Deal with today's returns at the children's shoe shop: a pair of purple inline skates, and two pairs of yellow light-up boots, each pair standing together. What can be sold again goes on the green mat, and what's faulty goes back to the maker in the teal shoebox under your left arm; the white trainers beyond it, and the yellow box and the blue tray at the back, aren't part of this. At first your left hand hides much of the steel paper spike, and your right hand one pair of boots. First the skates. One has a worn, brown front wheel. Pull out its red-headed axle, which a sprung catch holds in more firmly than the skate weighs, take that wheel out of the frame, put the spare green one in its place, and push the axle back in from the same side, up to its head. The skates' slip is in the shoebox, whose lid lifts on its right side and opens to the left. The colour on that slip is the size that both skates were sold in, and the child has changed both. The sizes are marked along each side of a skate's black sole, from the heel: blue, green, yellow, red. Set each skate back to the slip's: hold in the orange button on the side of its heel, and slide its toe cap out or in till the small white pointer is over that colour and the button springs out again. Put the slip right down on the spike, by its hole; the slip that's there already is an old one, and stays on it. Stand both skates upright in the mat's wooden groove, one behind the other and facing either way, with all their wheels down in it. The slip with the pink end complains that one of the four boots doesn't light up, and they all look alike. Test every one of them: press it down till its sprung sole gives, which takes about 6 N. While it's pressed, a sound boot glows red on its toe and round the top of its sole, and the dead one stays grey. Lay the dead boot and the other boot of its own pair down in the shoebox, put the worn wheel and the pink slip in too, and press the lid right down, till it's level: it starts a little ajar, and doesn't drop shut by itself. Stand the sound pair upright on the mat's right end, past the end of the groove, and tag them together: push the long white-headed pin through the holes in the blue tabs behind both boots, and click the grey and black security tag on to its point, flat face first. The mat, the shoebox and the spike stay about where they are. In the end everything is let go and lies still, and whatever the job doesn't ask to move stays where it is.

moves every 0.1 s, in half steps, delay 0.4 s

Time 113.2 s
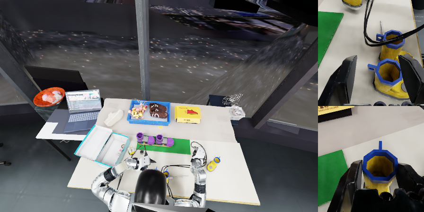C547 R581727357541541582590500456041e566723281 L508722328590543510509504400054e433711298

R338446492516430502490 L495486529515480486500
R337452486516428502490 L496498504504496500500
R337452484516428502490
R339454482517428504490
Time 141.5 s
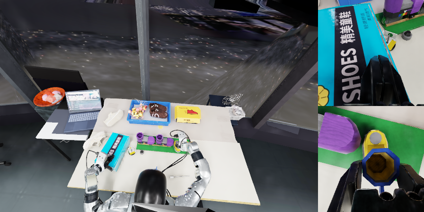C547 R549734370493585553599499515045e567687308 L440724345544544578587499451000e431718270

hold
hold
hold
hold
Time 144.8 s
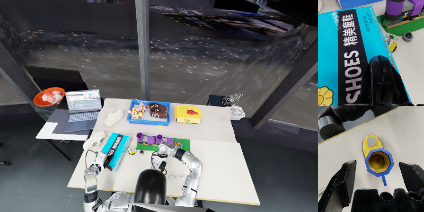C547 R507728320474584452413501549057e554677315 L439722345544543579587500452000e431718270

R498550502500460500500
R500550500502462500500
R502534504504478502500
R504514502502492502500
R502508498e490492501
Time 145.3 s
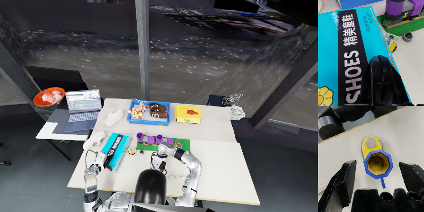C547 R506731320476583449410501543057e553679315 L439722345544543579587500452000e431718270

R502502500500500500460e494488501
R500500498498502500460
R496498496496502500460
R498498496498500500460
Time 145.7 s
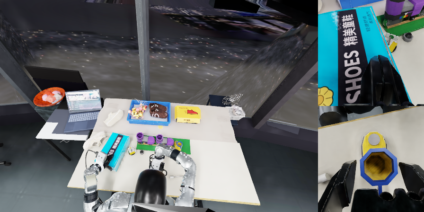C547 R507737320484584448405500530057e548684317 L439722345544543579587500452000e431718270

R498498498498500500460
R498498500498500500460
hold
hold
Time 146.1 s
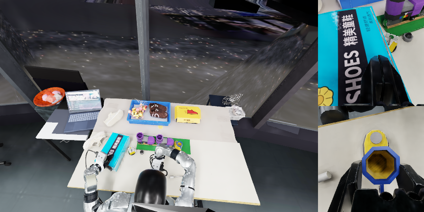C547 R507737320484584448404500530040e548683317 L439722345544543579587500452000e431718270

hold
hold
R508476503504506500490
R517454506506514501490
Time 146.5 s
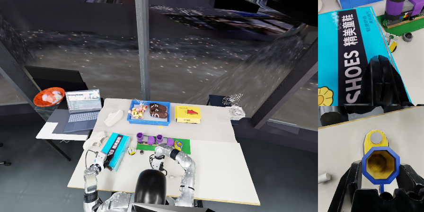C547 R507737320484583447405500530040e547683317 L439722345544543579587500452000e431718270

R548448519512538501490
R573458526516558502490
R601470541522578498490
R608478546525584493490
R613486560522586477490
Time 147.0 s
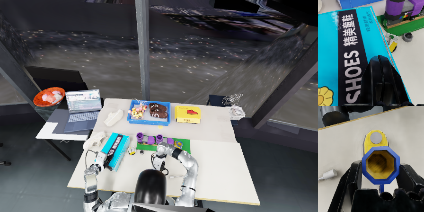C547 R510732322480585451407499536040e552679315 L439722345544543579587500452000e431718270

R614490568517586468490
R615492578512588462490
R622492583511592458490
R626490586511594456490
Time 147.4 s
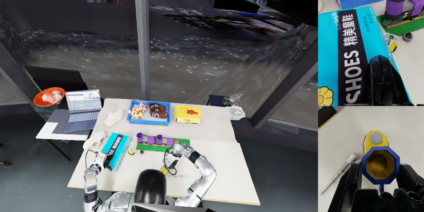C547 R527725329464590477434493575040e568670304 L439722345544543579587500452000e431718270

R630486586511594456490
R630484586513594458490
R628482584513594458490
R603490575517594476490
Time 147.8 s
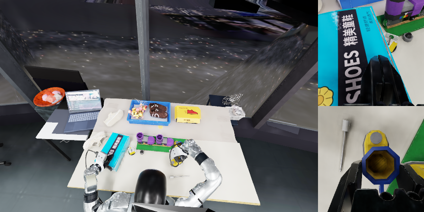C547 R545723341476597498478496597040e570666300 L439722345544543579587500452000e431718270

R582500563521594494490
R542510548530590519490
R511516543538586536490
R494520537541582544490
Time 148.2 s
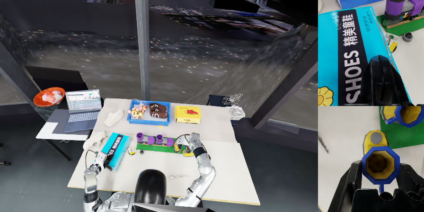C547 R563721355501599510528490595040e565667306 L439722345544543579587500452000e431718270

R488522538539582546490
R482522538539578546490
R478520539542578548490
R483506526530550531490
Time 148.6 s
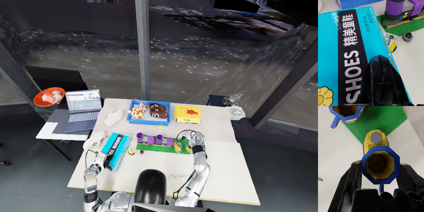C547 R569725364499597526573483566040e562673310 L439722345544543579587500452000e431718270

R484486518516522516490
R491480513508504503490
R503488508
R503490506
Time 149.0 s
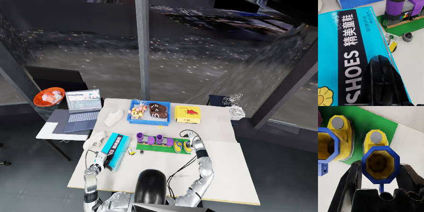C547 R567733369493587548598496522040e568679307 L439722345544543579587500452000e431718270

R504492504
R504494504
R504496504
R504496502
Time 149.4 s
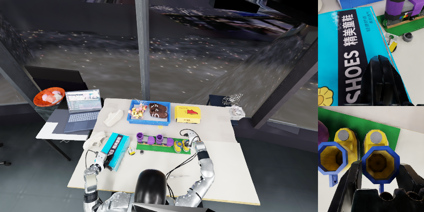C547 R565731370491585552599500516040e569680306 L439722345544543579587500452000e431718270

hold
hold
hold
hold
R495510507
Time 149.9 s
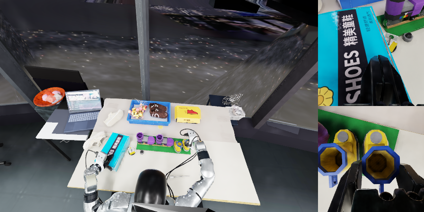C547 R565731370492584553599500516040e569680306 L439722345544543579587500452000e431718270

R491522513
R491528513
R498532504
R504524500
R502516498
R504510498498500498514
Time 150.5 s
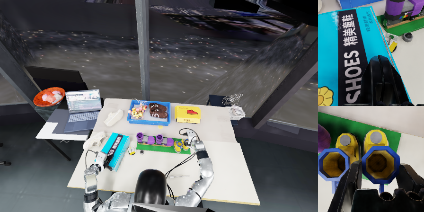C547 R564732372491584554599500517040e568681307 L439722345544543579587500452000e431718270

R506510495496500498509
R504510496496500498507
R503512494
R502508496
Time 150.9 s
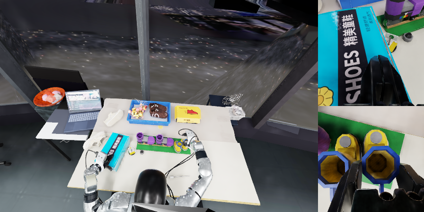C547 R563734373490583554599501516040e568683307 L439722345544543579587500452000e431718270

R502506496
R502504498
hold
hold
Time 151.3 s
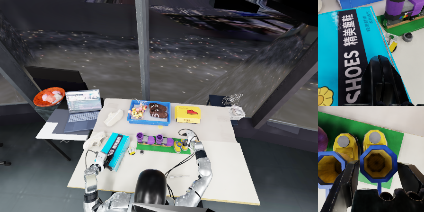C547 R564734373491584554599500516049e567683308 L439722345544543579587500452000e431718270

hold
hold
R499484494 L552500498509498507528
R501468488 L602498497515496512528
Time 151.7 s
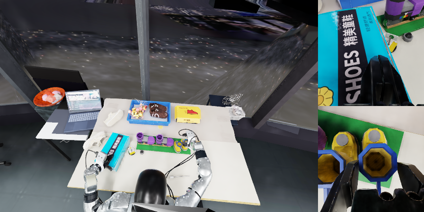C547 R564735373491584553599500516049e567683308 L439722345544543579587500452000e432718270

R498450480502498504500 L644496494522496516520
R491440477503496506500 L650498493522496518500
R469442453504480522487 L652500491520496518500
R446448434506466534487 L662504488518502516500
R421466410509446547493 L671502483517504504500
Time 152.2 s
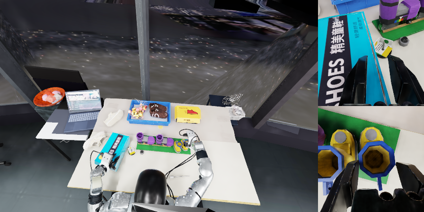C547 R565732371493585553599498516049e569681306 L449722345541539582588506453026e433720270

R398480401512430553500 L662516476511498495500e536490673
R400512403511416541500 L646542478499504488500
R410534412511408527500 L649562479493522491500
R428562416513404509500 L631558505499534488500
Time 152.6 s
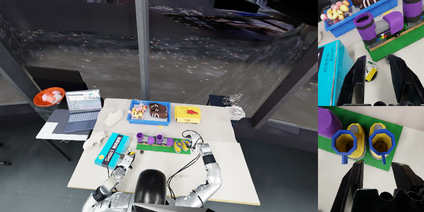C547 R563724362478582553596509526037e576677298 L474719347534529589585531458027e429714277

R444574414514404500500 L635546521501542476500
R446572410524404495500e504548496 L638538527502546468500
R447566407532406494500e505546489 L644530526504550463500
R448554409542410495500 L644528524506550461500
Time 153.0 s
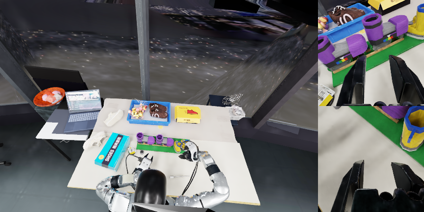C547 R548728345439571535569527567036e581680288 L502722345543523587585524452027e439717299

R444542414548410499500 L644528524504550461500
R461528438532440500500 L592516516505534475500
R478512466514470500500 L539506508505516489500
R491500491504492502500 L508496499504506498500
